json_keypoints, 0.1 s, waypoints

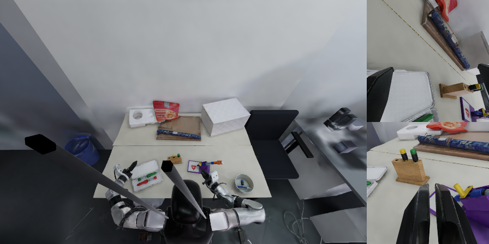R 269 -102 142, 81 57 -15, 55 -82 -19, 3. L 324 357 123, 92 -30 -26, 5 -57 82, 80. Camera -77 16 1019, 66 0 -75, 1 -100 0
{"right": {"points": [172.6, -170.6, 159.5, 262.9, -92.2, 144.3, 275.7, -111.3, 139.8]}, "left": {"points": [214.1, 392.5, 155.1, 326.7, 328.1, 164.6, 321.6, 385.1, 82.1]}}

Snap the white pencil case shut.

{"right": {"points": [190.9, -84.9, 139.6, 258.1, 10.0, 107.8, 274.4, -5.0, 105.5]}, "left": {"points": [195.8, 419.7, 109.1, 317.9, 374.4, 110.7, 296.8, 427.4, 27.4]}}
